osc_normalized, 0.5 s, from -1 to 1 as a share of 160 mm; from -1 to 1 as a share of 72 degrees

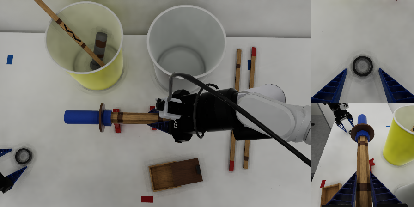R 347 -5 213, 0 82 -57, 100 -1 0, 28. L 254 399 29, 50 -52 -70, -72 -70 0, 71. Camera 183 -17 1034, 24 0 -97, 1 -100 0

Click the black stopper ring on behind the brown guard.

[0.000, 0.000, 0.000, 0.000, 0.000, 0.000, 0.77, 0.056, -0.053, -0.068, 0.000, 0.005, 0.004, 0.31]
